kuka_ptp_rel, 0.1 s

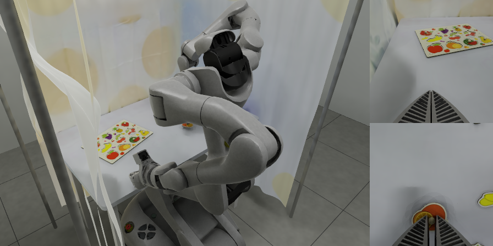R joints 52 -55 -141 -137 61 -59 20, 195 -219 37, 0 0 -100, 100 -4 0, 10. L joints 172 -4 -9 -155 -3 0 -13, 44 238 61, 79 -8 -60, -10 -99 0, 0. Base. Camera -710 673 895, 59 -57 -56, -69 -72 0

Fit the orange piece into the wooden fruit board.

R: PTP_REL {A1 0.21, A2 1.97, A3 1.66, A4 0.28, A5 0.61, A6 0.17, A7 1.05}
R: GRIP(3.6)
